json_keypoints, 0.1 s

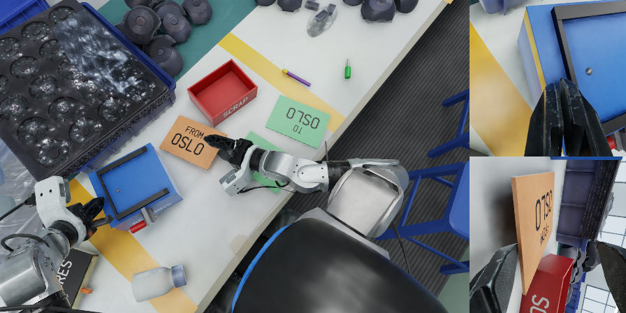R 274 -151 51, 92 16 -36, 35 6 93, 61. L 375 88 101, 25 -56 -79, -61 -73 32, 0. Camera 102 10 690, 18 -25 -95, -82 -57 0
{"right": {"points": [163.7, -170.2, 93.8, 259.7, -153.1, 13.0, 288.3, -147.9, 88.9]}, "left": {"points": [344.9, 154.4, 195.8, 369.2, 80.5, 103.9, 381.4, 95.1, 97.6]}}

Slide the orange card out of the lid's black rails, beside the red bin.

{"right": {"points": [152.7, -172.1, 96.5, 248.4, -154.9, 15.0, 277.5, -149.7, 92.0]}, "left": {"points": [342.2, 156.6, 186.5, 364.0, 84.7, 92.4, 375.9, 99.5, 86.0]}}
